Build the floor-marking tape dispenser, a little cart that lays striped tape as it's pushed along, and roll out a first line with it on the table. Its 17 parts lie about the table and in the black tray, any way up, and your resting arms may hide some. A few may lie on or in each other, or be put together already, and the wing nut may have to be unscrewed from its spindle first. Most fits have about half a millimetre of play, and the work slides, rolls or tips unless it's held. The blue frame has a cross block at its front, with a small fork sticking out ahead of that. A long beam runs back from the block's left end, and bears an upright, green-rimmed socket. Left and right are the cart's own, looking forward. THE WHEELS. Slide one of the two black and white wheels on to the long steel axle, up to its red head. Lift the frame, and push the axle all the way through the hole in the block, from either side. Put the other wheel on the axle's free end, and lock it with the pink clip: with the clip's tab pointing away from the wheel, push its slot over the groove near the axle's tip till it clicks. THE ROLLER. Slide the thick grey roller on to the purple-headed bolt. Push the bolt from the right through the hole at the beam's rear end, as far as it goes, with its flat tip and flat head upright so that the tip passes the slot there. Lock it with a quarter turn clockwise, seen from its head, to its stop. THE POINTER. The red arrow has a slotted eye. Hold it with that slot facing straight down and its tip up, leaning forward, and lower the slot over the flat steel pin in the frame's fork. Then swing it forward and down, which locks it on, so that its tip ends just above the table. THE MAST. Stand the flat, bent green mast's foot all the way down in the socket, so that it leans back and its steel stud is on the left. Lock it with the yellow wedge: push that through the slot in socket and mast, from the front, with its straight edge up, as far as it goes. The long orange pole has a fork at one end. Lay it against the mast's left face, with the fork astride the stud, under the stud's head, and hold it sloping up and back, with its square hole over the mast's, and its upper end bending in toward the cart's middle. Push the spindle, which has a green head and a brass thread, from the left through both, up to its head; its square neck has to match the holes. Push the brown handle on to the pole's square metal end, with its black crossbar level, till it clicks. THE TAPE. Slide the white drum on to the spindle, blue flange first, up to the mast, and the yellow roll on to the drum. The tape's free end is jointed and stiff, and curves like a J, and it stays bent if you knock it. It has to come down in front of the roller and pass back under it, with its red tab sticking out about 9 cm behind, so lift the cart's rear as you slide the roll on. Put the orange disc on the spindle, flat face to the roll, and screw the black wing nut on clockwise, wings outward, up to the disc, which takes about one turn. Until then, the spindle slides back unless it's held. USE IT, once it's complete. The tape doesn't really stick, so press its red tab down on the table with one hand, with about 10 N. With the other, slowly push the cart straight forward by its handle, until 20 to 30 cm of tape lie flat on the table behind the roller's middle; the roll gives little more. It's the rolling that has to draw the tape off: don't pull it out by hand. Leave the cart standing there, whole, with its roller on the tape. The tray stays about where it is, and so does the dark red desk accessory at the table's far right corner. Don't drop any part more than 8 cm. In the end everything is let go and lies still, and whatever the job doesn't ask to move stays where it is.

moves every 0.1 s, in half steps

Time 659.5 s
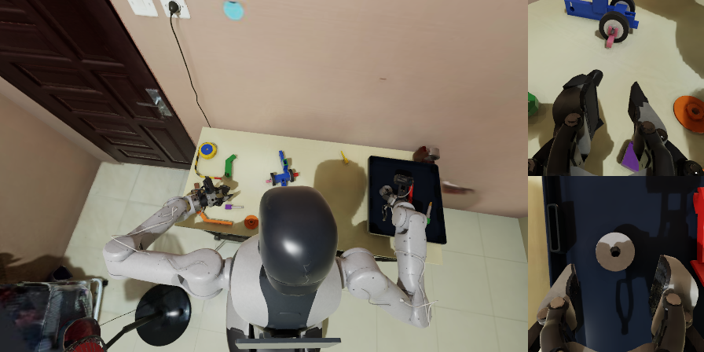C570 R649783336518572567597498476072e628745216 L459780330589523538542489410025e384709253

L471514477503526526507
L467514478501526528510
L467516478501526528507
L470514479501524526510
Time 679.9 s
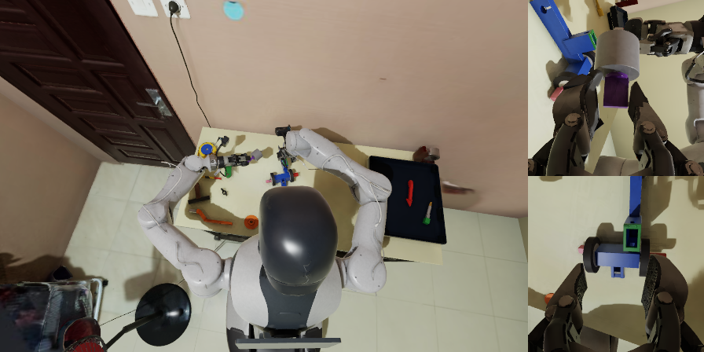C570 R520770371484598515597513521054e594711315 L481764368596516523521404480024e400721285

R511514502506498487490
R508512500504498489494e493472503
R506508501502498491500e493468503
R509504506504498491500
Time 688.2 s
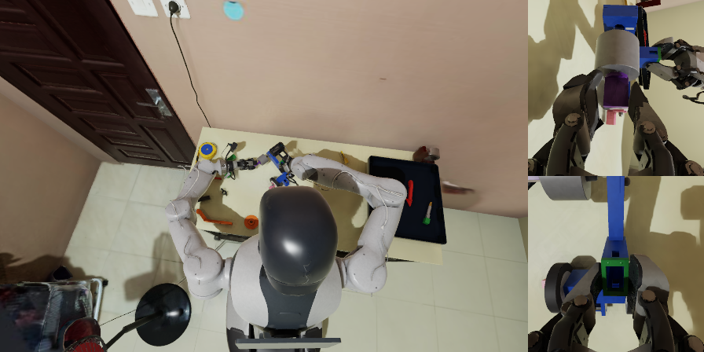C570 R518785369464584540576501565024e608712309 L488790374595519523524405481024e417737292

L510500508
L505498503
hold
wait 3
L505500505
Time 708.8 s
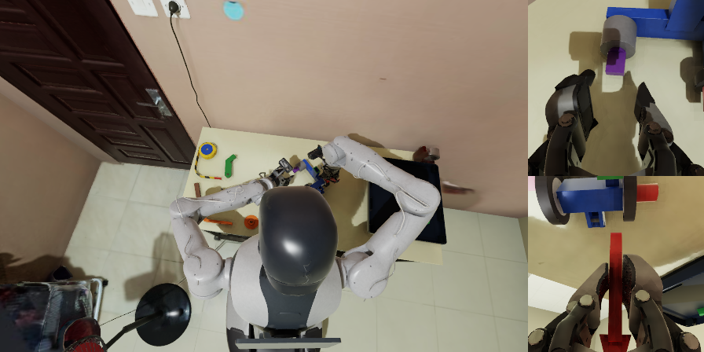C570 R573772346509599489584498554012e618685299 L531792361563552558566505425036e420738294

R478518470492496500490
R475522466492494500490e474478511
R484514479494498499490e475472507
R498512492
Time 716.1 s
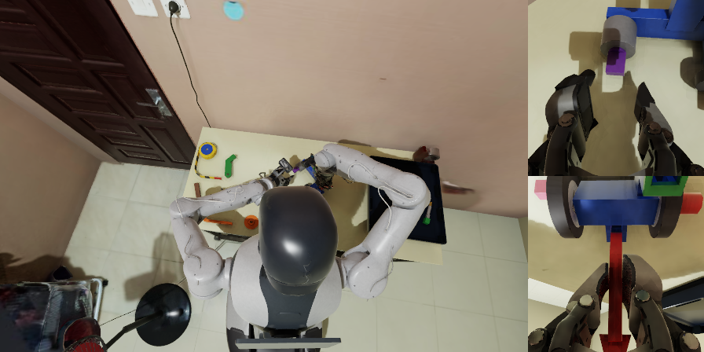C570 R568784341510598485583501556012e609681303 L531792361563552558566505425036e420738294

R502512498e489498506
R502508498e491496504
hold
hold
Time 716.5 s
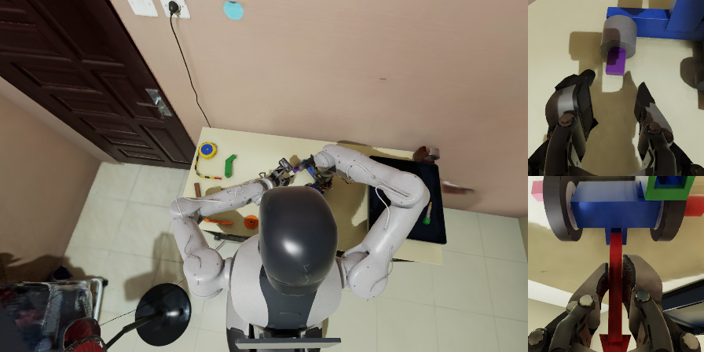C570 R568785341510598484583501556012e608681304 L531792361563552558566505425036e420738294

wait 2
R500504500
R500510500
R500512498
R502514498
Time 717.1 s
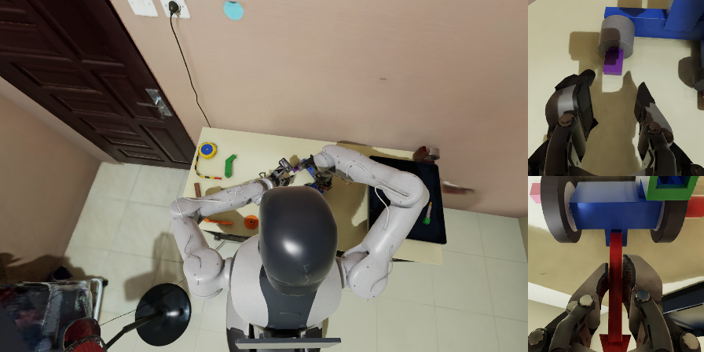C570 R568786341510598485583501556012e608681304 L531792361563552558566505425036e420738294

R502510498
R501512496
R502514498
R502512498
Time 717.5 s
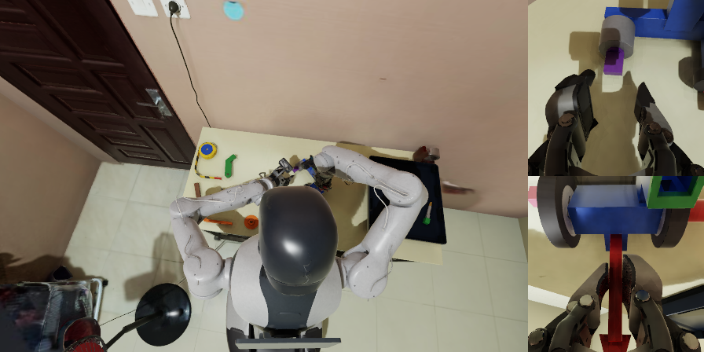C570 R568788341510598485583501556012e608682305 L531792361563552558566505425036e420738294

R502506498
R502504498
R502504498
R502504498
R502504498
R500502498
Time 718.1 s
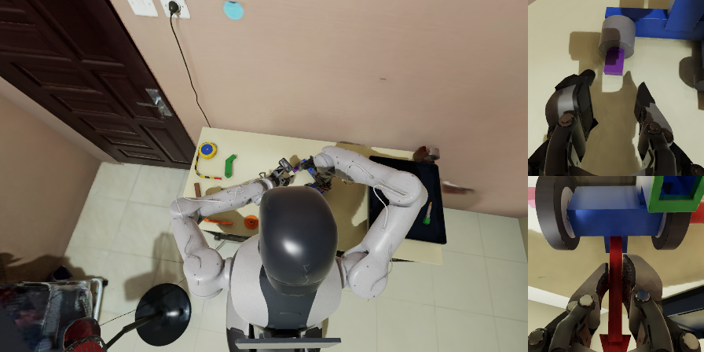C570 R568788341510598485583501556012e609682304 L531792361563552558566505425036e420738294

hold
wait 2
R503500495514500508490
R504500491526500517490
R510500486531500523490
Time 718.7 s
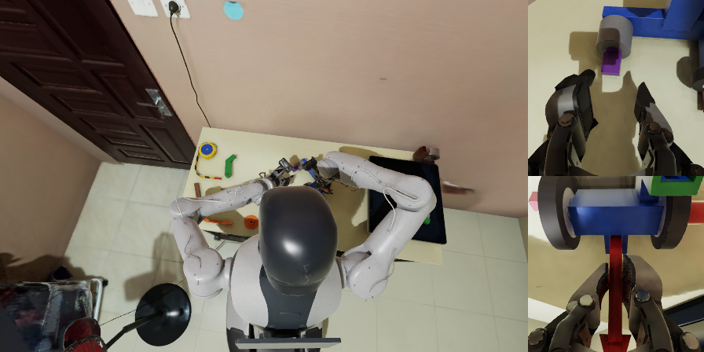C570 R568789341502600497582500557012e615682299 L531792361563552558566505425036e420738294

R511500484531502523490
R509500484531502523490
R509502484531502523490
R509502484531502525490
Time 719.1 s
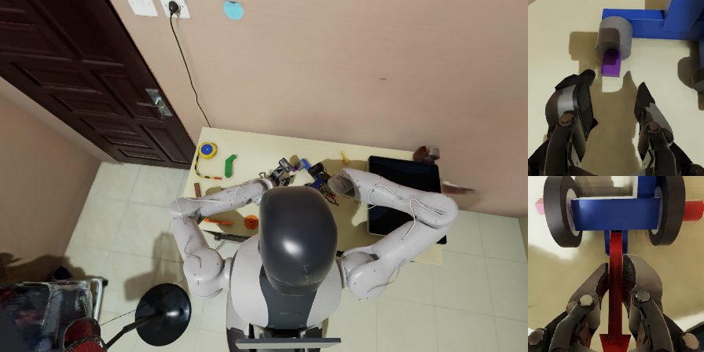C570 R569789339487597521582499557012e630685286 L531792361563552558566505425036e420738294

R509504484529502525490
R508504486529504525490
R506504489531504525490
R504506489531504525490
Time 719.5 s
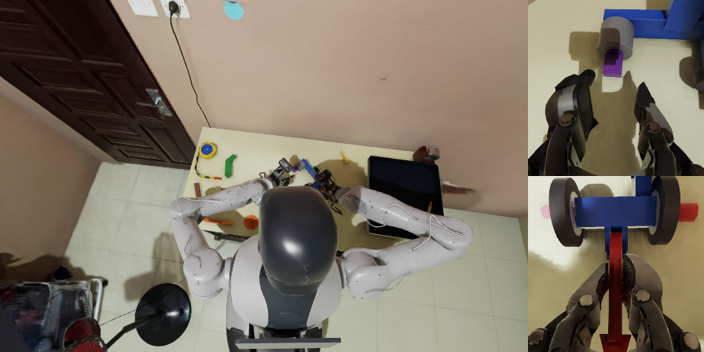C570 R571790337472586543582499557012e642696268 L531792361563552558566505425036e420738294

R504506489529504525490
R502506489529502525490e527628363
R502506491532504527490e502652341
R501506494528506527490
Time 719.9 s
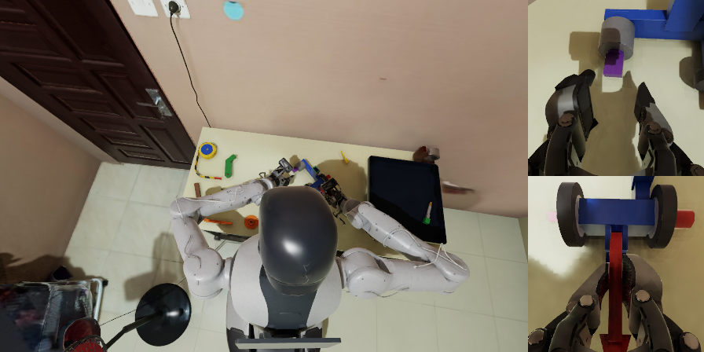C570 R571792336459569560582499558012e646717244 L531792361563552558566505425036e420738294

R503508493523508526490
R505506495519504517490
R505508495519502517490
R504508497524502518490
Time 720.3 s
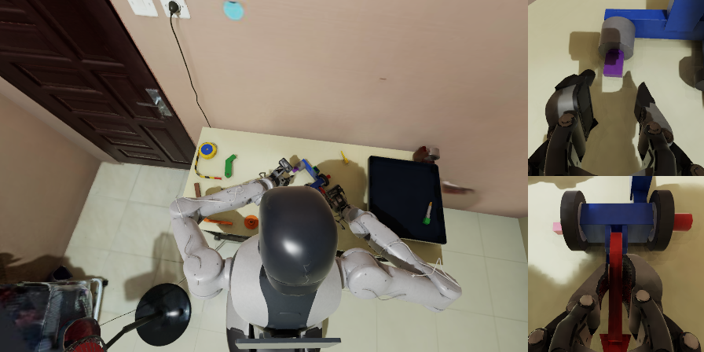C570 R572793335452552570582500557012e643726232 L531792361563552558566505425036e420738294

R504510497519504515490
R502506498508502509490
hold
hold
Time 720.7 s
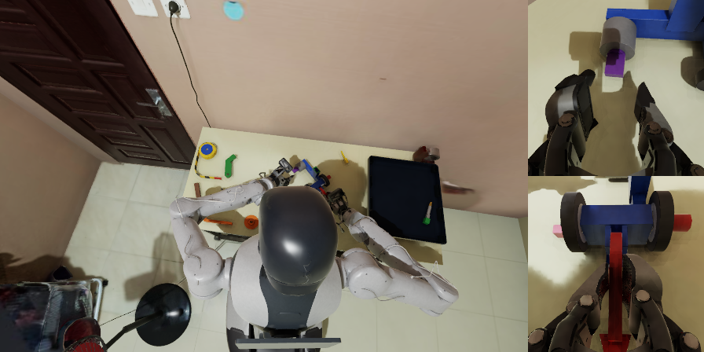C570 R572794334450545574583501556012e642728229 L531792361563552558566505425036e419738294

hold
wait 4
R498498500500500500514 L470498502494492503500
R498498500500500500514 L441498501489484504500
R500498498500500500512 L427492504489480504500
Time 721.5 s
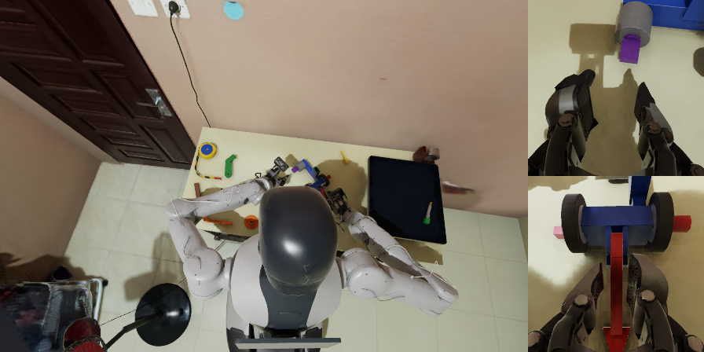C570 R572794335450545574583501556024e642728228 L523792362557556560571503430036e416736292

R504498497 L429492501489480504500
R517488474 L429492501488480502506
R530476456 L429492503488480502506e468496473
R539466478495504497500 L433494503489480504506e473498475
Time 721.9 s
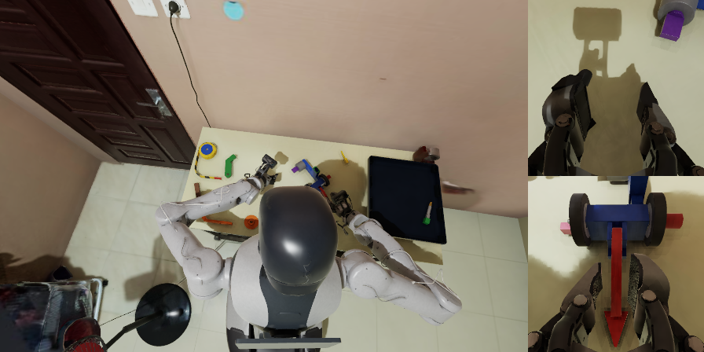C570 R576790331450545574583501556025e641725222 L508792363546563563581500441042e409734288

R545460514491508496500 L439496500489482504500
R531462525495506497500 L459496500492488502500
R527470536495506495500 L451496501492486502500
R529476545493506495500 L439496500489482504500
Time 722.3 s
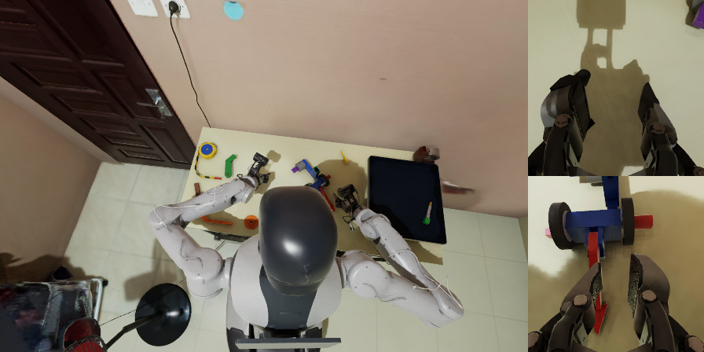C570 R582784334454550573585503552025e640724220 L499791363539568563586498449044e405732285

R534476561495506493500 L427494502489478504500
R536486562493508493500 L429490503489480504500
R535492565493508493500 L429492503489480504506
R537496564493506493500 L430492505489480504506e482494479
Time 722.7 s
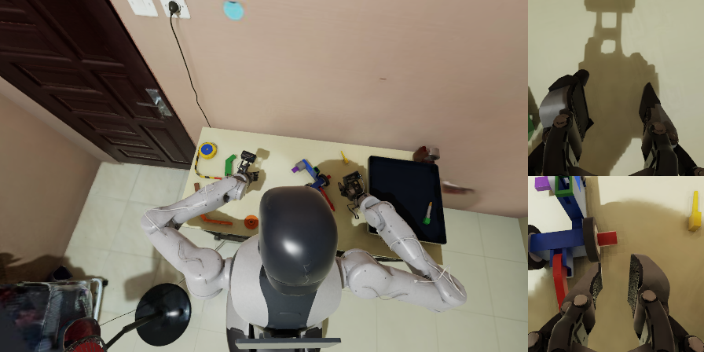C570 R590781348461556573589503546025e644721233 L482791363525575561594497465048e400728281

R536498562490506492500 L429494503489480504506e484496479
R537500564490508492500 L429494501489478504500
R534498563493506493500 L429496501489478504500
R536500562492506491500 L429492503489480504500
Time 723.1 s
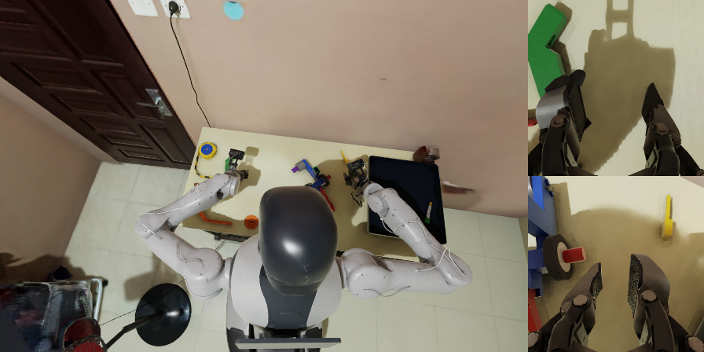C570 R597781360467563570591503540025e647713247 L467790363514581556598498479052e397726278

R536506562490508492500 L425494504489480504500
R534510563490506492500 L424492506489478504500
R521510537495502493500 L456496504494486503500
R517518527495502495506 L462494505496488503506e497504493
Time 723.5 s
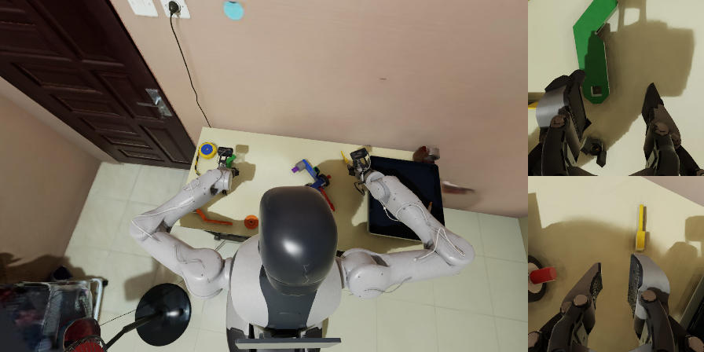C570 R603782370472567569593501536026e646704261 L455789364505585552600500491053e395724276

R517526527493504497506 L460498502492488502506e496504491
R520526531493504495500 L454498503492486502500
R509518517 L472498501496492501500
R507516513497500496506 L490498502
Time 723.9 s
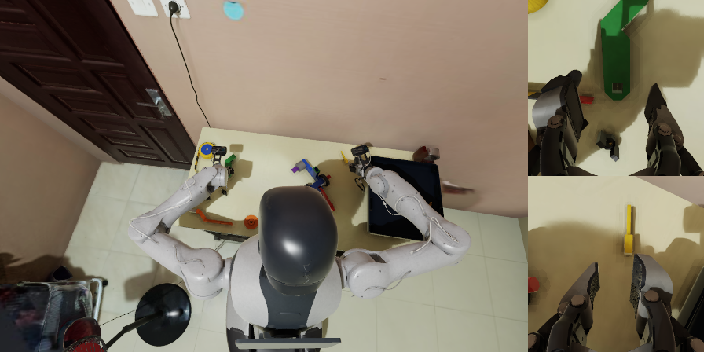C570 R606786375475570567594501534031e643701268 L448789364501587549600500498057e394724275

R507518513497500496506
R509516515
R506514511498502498500
R506512509
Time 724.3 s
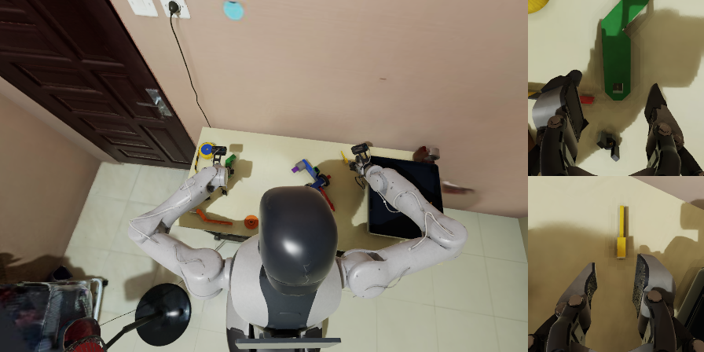C570 R608788378477571567595500532036e642700272 L448789364501587549600500498057e394724275

R503512507
R503510506498500498500
R503510506
R501510506
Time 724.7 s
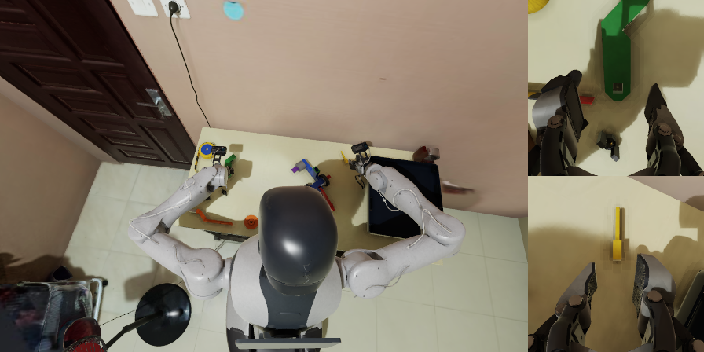C570 R609789379477571566595500532036e641700274 L448789364501587549600500498057e394724275

R503510504
R500506500
hold
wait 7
R496524509498502500500 L501524506
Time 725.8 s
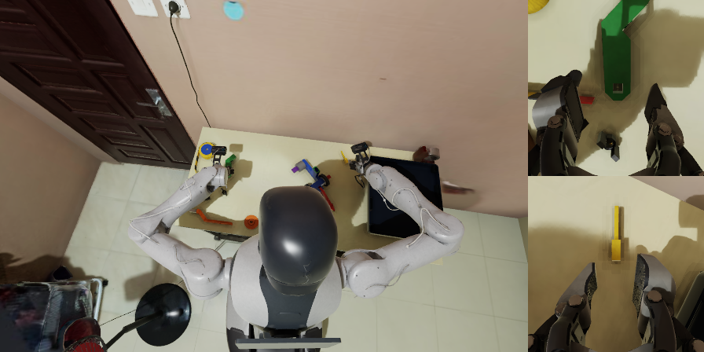C570 R609790380477572566595500532036e640700276 L448789365501587549600500498057e394724275

R493542516 L500544510
R494542511 L501546504
R496536509 L503538504
R496530511 L503532506
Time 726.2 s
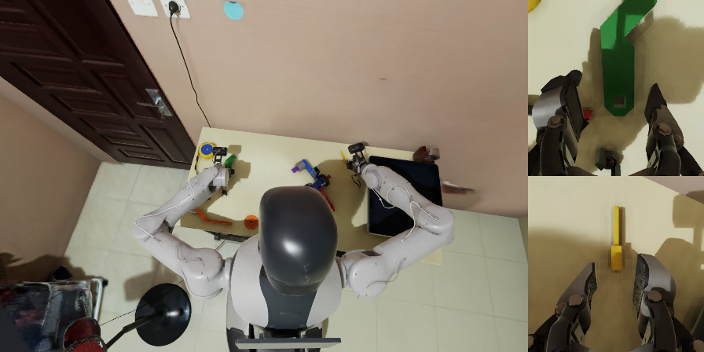C570 R607798383478572566595501531036e637701282 L448797367501587549600500498057e396727276

R496528509 L502530502
R497520505 L502520500
R499516504 L502518500
R499514504 L502516502
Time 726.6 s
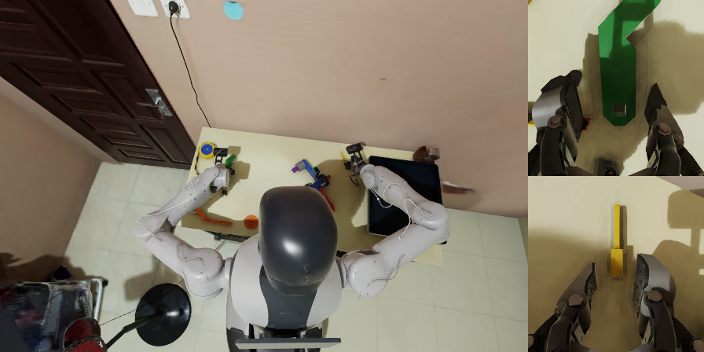C570 R607801384478572566595501531036e635703285 L448800367501587549600500498057e397729276

R499512504 L502516500
R498512502 L504514499e508518498
R501510504 L504514499e508518498
R501510504 L504516499
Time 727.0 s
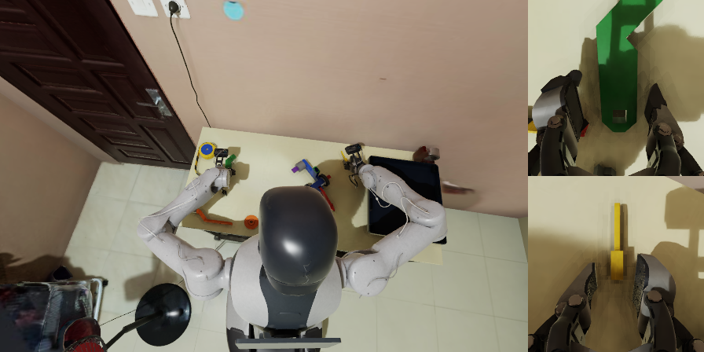C570 R607804385478572566595501531036e634704287 L448803368501587549600500498057e398731276

R499510504 L502512502
R498506502500500500465 L502508500500500500460
R500502500500500500465 L502504500500500500460
R502500500500500500478 L502502498498500500460
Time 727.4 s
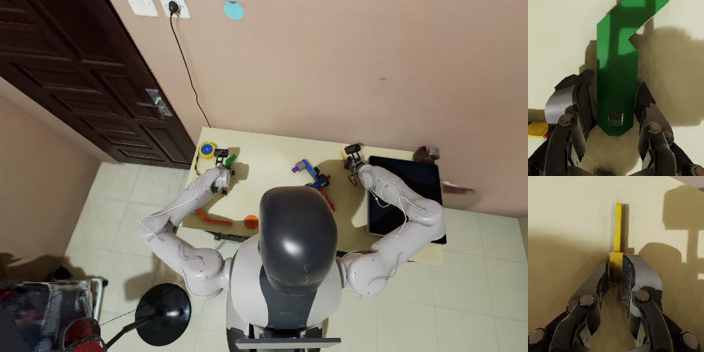C570 R606805385478572565595501532012e634704287 L448804368501587549600500498037e398732276

R502500500500500500490 L502502500498500500464
R502500500500500500490 L502502500500500502464
R502500500500500500490 L504502497500500502464
L504502497
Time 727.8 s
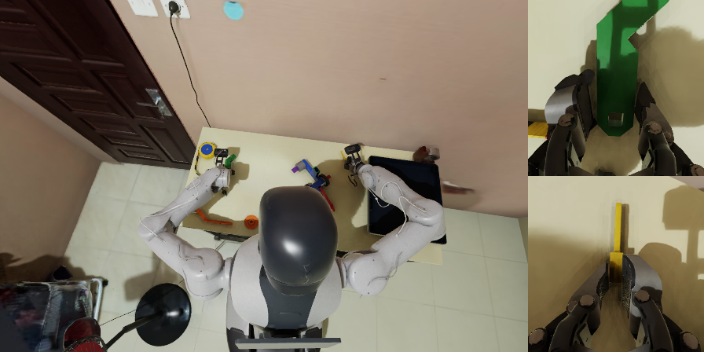C570 R606805385478572565595501532012e634704287 L448804368500587549600501499037e399732277

L506502497
L506502497
L506502497
L504502497
L504502497
L504502497
L504502497
L504502497
L504502497
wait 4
R500468502 L500468500
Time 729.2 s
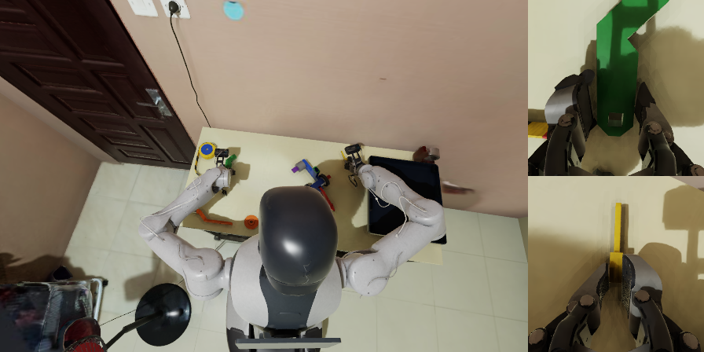C570 R606805385478572565595501532012e634704287 L448804368500587549600501499037e399732277

R500434502 L502434500
R491408496502498500490 L510416508515506505490
R484404481502496502490 L522420508529512511490
R477416468502494502490 L530444498527514513490
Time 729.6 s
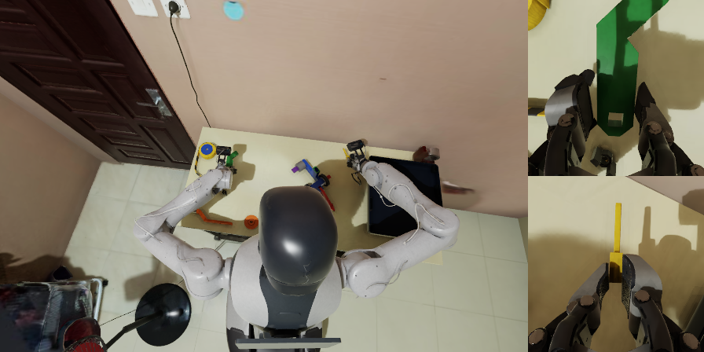C570 R605789381477573564594500534012e639699278 L452790367498582557600506493037e396728276

R477430464502494502490 L528460497525514514490
R474440462500494502490 L524468497523512512490e498512488
R471458457500492502490 L527464495527512513490e500516488
R466472450502492502490 L538460495531514514490
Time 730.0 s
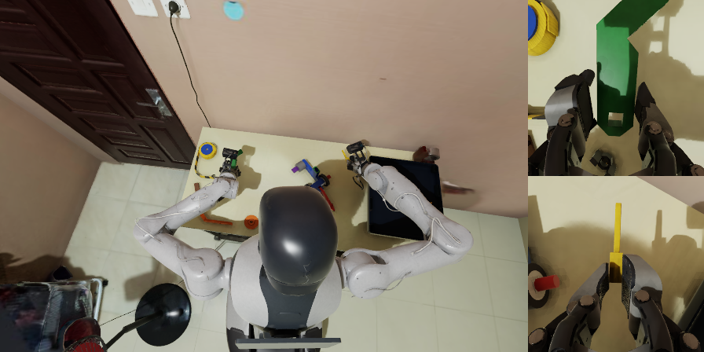C570 R599779373473573563592500539012e643699267 L458783366496570571597519487037e396729275

R464496440500492502490 L546460495531520514490
R462506440500490502490 L546460497532520516490
R464514440498490502490 L543458500532518516490
R462514440498492502490 L549460501532520516490e512526498
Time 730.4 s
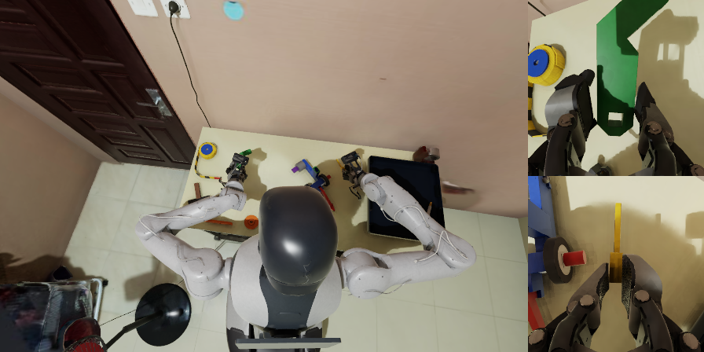C570 R593781361469573561589500546012e646705257 L467775366499552585592534480037e397729276

R462516440500492502490 L548460507532520516490e515534493
R462516440500490502490 L548466505527520515490
R464512440498490502490 L547464509529520515490
R462506440498490502490 L549464511530520517490
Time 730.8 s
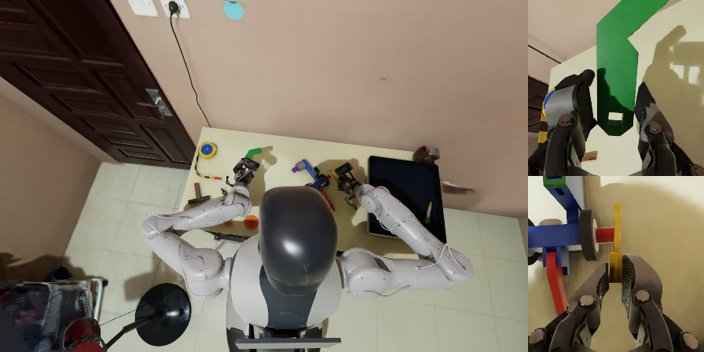C570 R586784349465573558585500552012e647713248 L477768367508534594583550475037e400734276

R462496440500492502490 L549468513530522517490e518530497
R460490439500492502490 L549466513530522517490e517534493
R457500476498494502490e502488510 L545472510528518517490
R454510515e509434580 L549468511528520517490
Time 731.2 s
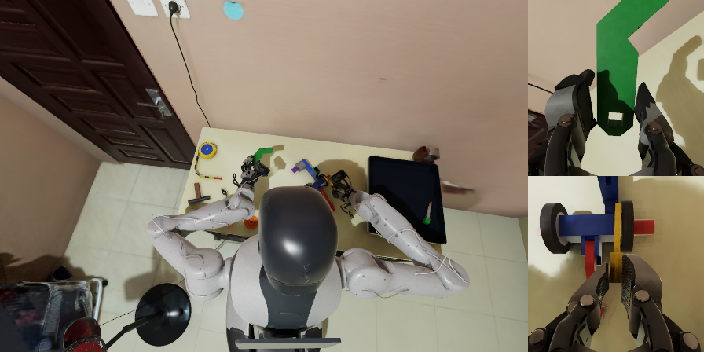C570 R578783342461572557584502555012e646717243 L488762368520516597572565475037e403738276

R475512517499496496490 L551470509526522517490
R487512498497494496490 L549468509528522519490e509510504
R499506496 L550470507528524519490e511510504
L547472503526522517490
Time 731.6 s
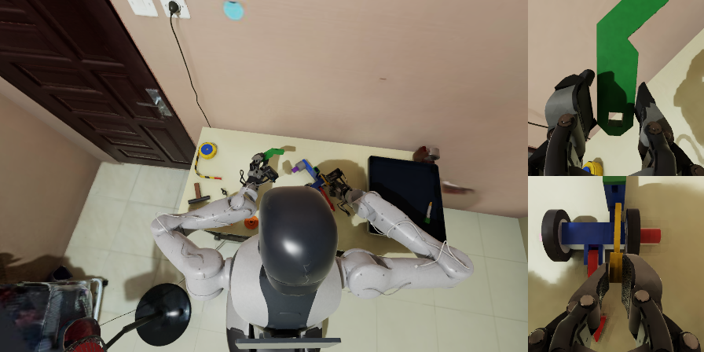C570 R575785343461573556582501557012e647711250 L498757369533503594560577476037e405740278

L549472503526522519490
L553472502526524519490
L551474500526524519490
L549474501527522521490
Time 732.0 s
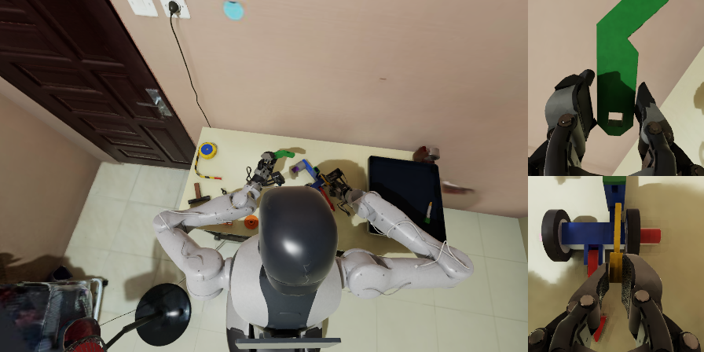C570 R575785343461573556582501557012e647711250 L510752368551492586542589483037e407738282

L549476499525522522490
L551476498525524522490
L549478499525524522490
L548480497523522522490e512492518
